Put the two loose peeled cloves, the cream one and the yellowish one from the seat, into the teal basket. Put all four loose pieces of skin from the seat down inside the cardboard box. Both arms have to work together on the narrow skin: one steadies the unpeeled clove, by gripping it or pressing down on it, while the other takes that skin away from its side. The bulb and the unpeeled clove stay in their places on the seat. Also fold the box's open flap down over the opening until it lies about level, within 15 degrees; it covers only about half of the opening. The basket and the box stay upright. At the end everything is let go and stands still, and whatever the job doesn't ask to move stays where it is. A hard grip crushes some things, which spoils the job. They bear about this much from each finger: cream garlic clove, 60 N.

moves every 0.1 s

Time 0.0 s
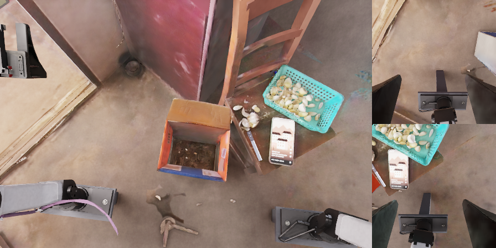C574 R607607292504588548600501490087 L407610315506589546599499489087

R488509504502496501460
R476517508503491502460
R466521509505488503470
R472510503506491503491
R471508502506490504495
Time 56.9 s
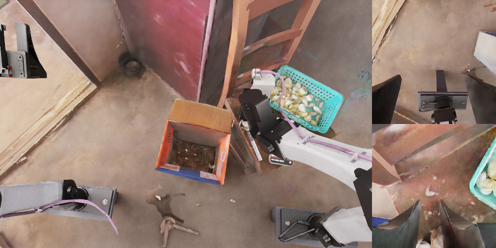C574 R546678321505560580600500494025 L407610315506589546599499489087

R498508505
R499505506
R499504506
R500504506
R500504505
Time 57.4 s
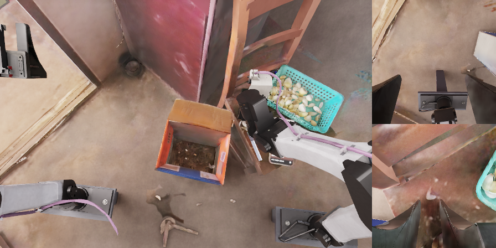C574 R546681323505560580600500494025 L407610315506589546599499489087

R500504506
R499503506
R499504505
R500505504
R500505502
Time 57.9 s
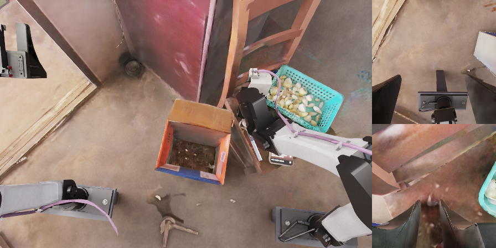C574 R546681325505559581600500493025 L407610315506589546599499489087

R500505501
R500505500
R500505500
R500505499
R501505499
R500505499
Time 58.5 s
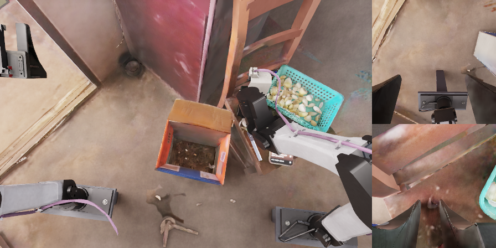C574 R546681326505559581600501494025 L407610315506589546599499489087

R501505498
R500505497
R501505497
R501504497
R501504497
R501504497
R503506495
R504508494
R505509493498500499500
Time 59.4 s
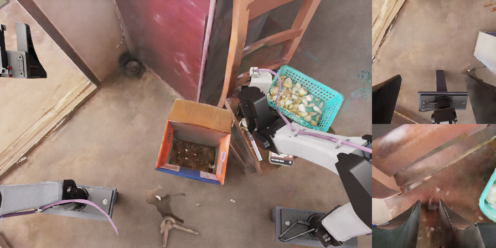C574 R546681326504558581600501494025 L407610315506589546599499489087

R505509493497500498500
R505509493497500498500
R505509493497500498500
R505509493497500498500
R505509493497500498500
R505509493497500498500
R505509493497500499500
R505508493497500499500
R505508493497500499500
R504509493497500499500
R504508493497500499500
R505509493497500498500
R505508493497500498500
R505506493498500499500
R506503494
R506503494
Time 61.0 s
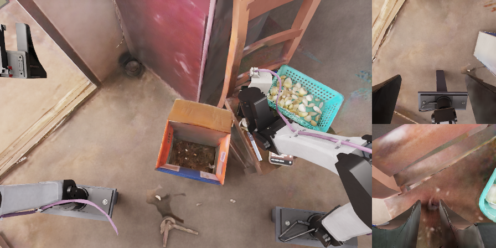C574 R546681326504558582600502494025 L407610315506589546599499489087

R506503494
R506503494
R505503494
R506503494
R506503494
R506503494
R506503494
R506503494
R506503494
R506503494
R506503494
R506503494
R505500495500501500500
R505496496
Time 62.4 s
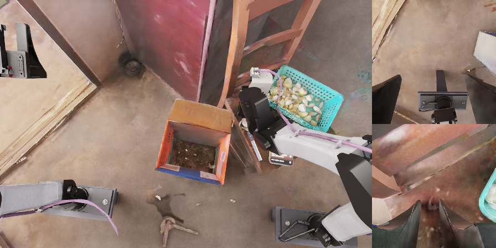C574 R546681326503558582600502495025 L407610315506589546599499489087

R505497496
R505496496
R505498496
R505501496
R505503495499501499500
R506506494497501498500
R506506494497501498500
R505505495
R505504495
R506505495
R505504495
R506505495
R506504495
R506504495
R506504495
R506504495
R506504495
R506504495
R506504495
R503494498501501500500
R501482502504501501500
R501484501503501501500
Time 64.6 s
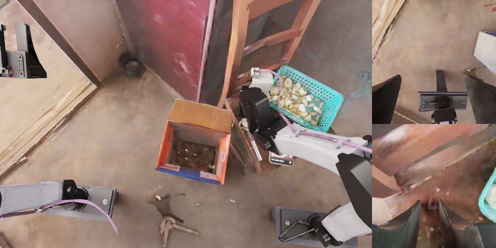C574 R546681326503557582600503495025 L407610315506589546599499489087

R502486500
R502489499
R502492498501501500500
R502493498
R502495498
R502497498500501500500
R503500497
R503501497499500499500
R503503496
R504504496498501498500
R504504496
R504504496
R503503497
R503503497
R503503497
R503503497
R503503497
R503503497
R503503497
R503503497
R503503497
R503503497
R503503497
R503503497499500499495
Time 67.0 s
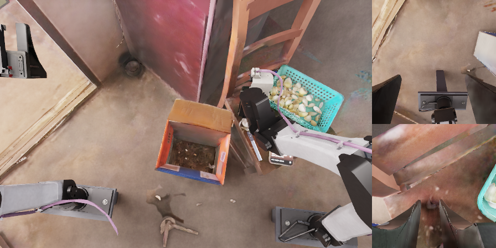C574 R546681326503558582600502495024 L407610315506589546599499489087

R503503497499500499495
R503504496498501499492
R503504496498501499492
R500498498500500500492
R497492500501500501494
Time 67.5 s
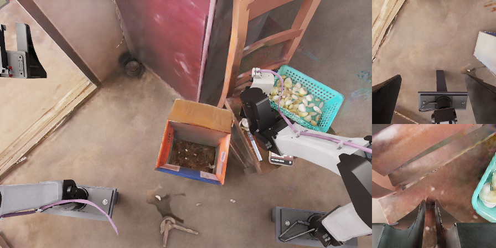C574 R548681326505558582600500494013 L407610315506589546599499489087

R497490498500499501495
R497486496501499502495
R497477495501499502495
R497470493502500502506
R505453486504500503500
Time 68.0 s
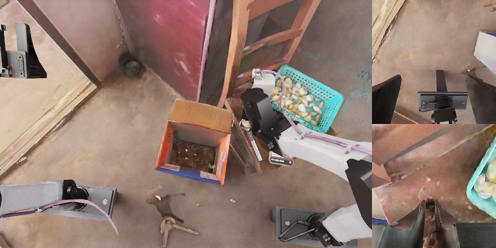C574 R549681321506563577600497495012 L407610315506589546599499489087

R512436480506500504500
R506429479507494504500
R496430482508487505500
R488446479505481502500
R484458475503478500500
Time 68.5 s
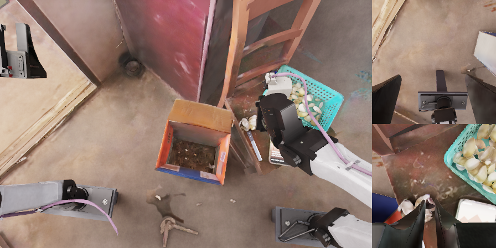C574 R553667309497567574600497507012 L407610315506589546599499489087

R477465475502476499500
R472467473502474499500
R467470474502473500500
R465470475503473500500
R462471478503473501500
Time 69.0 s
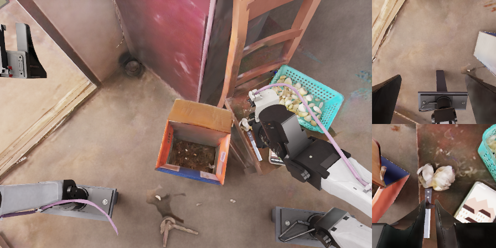C574 R546665295479576562592493539012 L407610315506589546599499489087

R459470481503473501500
R455467486504474502500
R451463490504474503500
R449466493503474503500
R449471493502474502500
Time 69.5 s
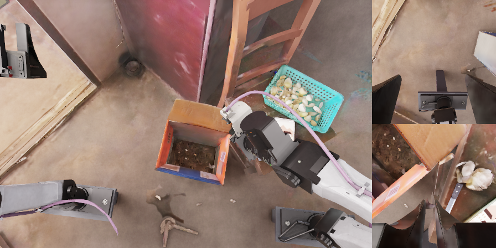C574 R533664286466582546574493567012 L407610315506589546599499489087

R447473494502474503500
R446473495502473503500
R446472496501473503500
R445472497501473503500
R445472498501473504500
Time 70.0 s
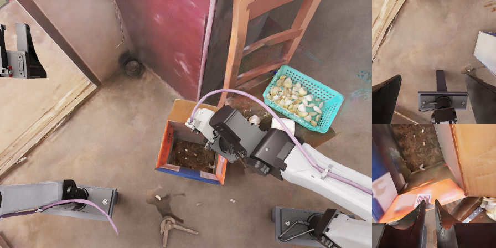C574 R519665281460588527552497586012 L407610315506589546599499489087

R448473499502475505500
R456473501503480506500
R461473501504485507500
R464473502505488507500
R466474502505491507500
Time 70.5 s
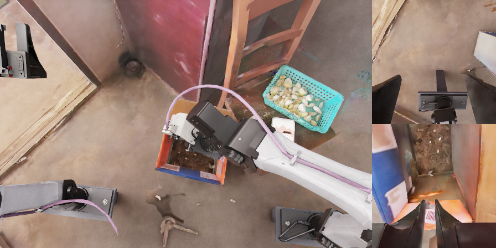C574 R506665280457590512531502595012 L407610315506589546599499489087

R469474502505492506500
R473475503505494506500
R473474503506494507500
R474474503506495507500
R474474503505495507500
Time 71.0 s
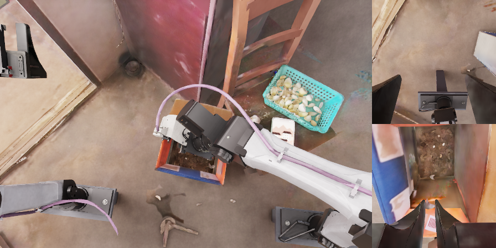C574 R502665279457590509526503596012 L407610315506589546599499489087

R475475503505495507500
R478475503505496507500
R481474502506496507500
R483474503506497507500
R483473503506497507500
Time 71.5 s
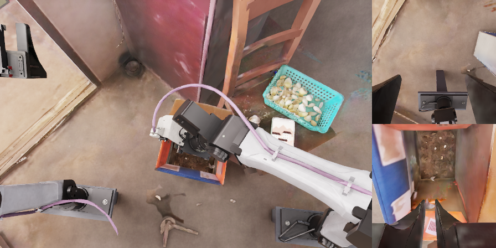C574 R500666279457590507524504597012 L407610315506589546599499489087

R483473503506497507500
R483473503506498507500
R486477503505498506500
R492483502504499504500
R496487503503500503500
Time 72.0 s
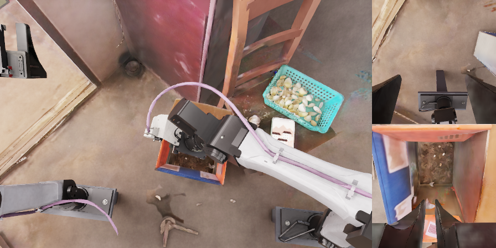C574 R496662280454588509521502598012 L407610315506589546599499489087

R498490502502500502500
R499491502
R499492502
R500495501
R501498501
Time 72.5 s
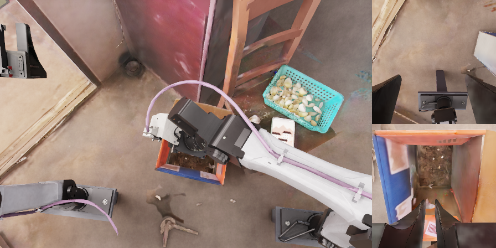C574 R495659280452587510521500598012 L407610315506589546599499489087

hold
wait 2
R502516501501501499500
R503531501502501499500
R508547499502501496500
R514545493499500493500
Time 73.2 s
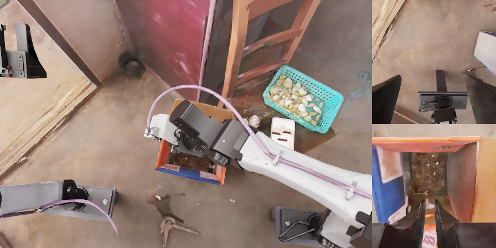C574 R494663282449585515522496597012 L407610315506589546599499489087

R514547495499500493500
R513554497500500493500
R516565497499500491500
R518561495498500489500
R521563494497500489500
